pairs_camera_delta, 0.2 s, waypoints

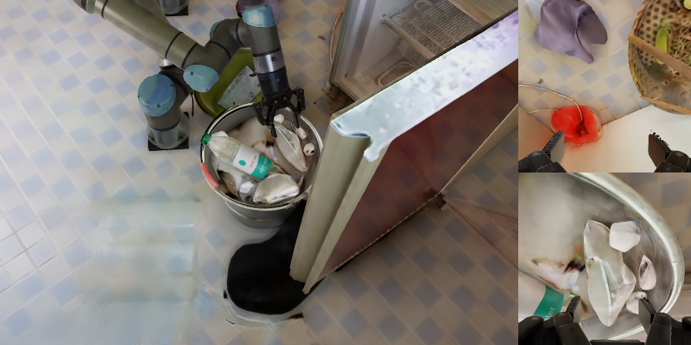R 72 -116 1210, 25 86 44, 91 -36 19, 64. L 15 -964 1479, 50 37 79, -8 -88 46, 87. Camera 1339, 0 -44 -90

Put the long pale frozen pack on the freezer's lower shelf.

R: position x=+4 y=+13 z=+6 rotation rx=+0.0 ry=+0.0 rz=+0.0 grip=-1
